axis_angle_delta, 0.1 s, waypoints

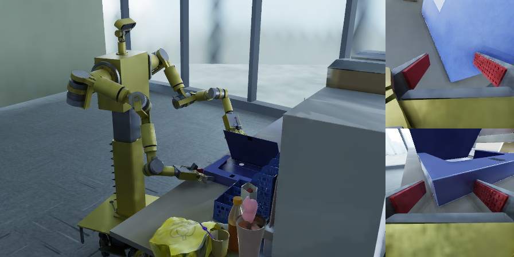R 603 -187 23, 61 73 -30, 76 -64 0, 83. L 682 76 89, 47 -53 -71, -57 -79 22, 81. Base. Camera 1224 -1899 941, -36 87 -34, 92 39 0

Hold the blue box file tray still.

right position: 0.0 0.0 0.0; rotation: 0.99 -0.12 -0.12 0.3
left position: 0.0 -0.7 -1.2; rotation: -0.14 0.60 0.79 5.4; gripper: 8.3
base: 0.0 0.0 0.0
